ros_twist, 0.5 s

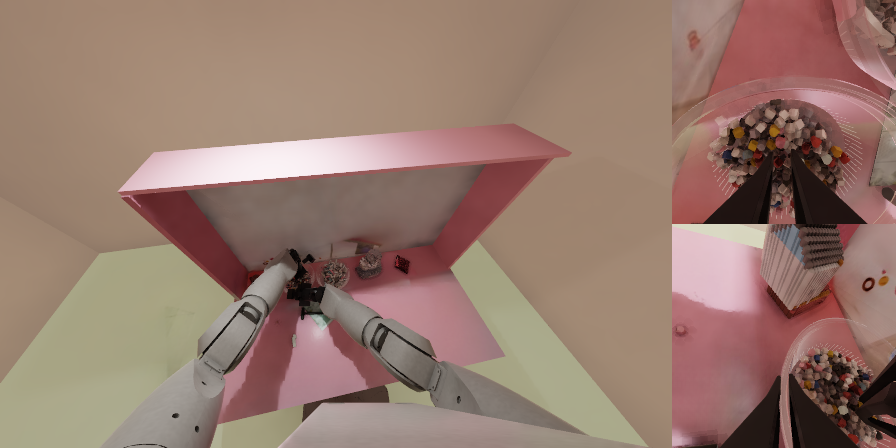R 513 273 64, 22 79 -57, 94 -2 33, 7. L 623 254 45, 6 -8 -99, -77 -64 1, 16. Base. Camera 159 59 1003, 66 0 -75, 0 -100 0

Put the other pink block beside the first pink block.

right_twist: {linear: {x: 0.000, y: 0.000, z: 0.000}, angular: {x: 0.00, y: 0.00, z: 0.00}}
right_gripper: {position: 0.002}
left_twist: {linear: {x: 0.002, y: -0.006, z: -0.006}, angular: {x: 0.00, y: -0.01, z: 0.00}}
left_gripper: {position: 0.016}
cmd_vel: {linear: {x: 0.000, y: 0.000}, angular: {z: 0.000}}
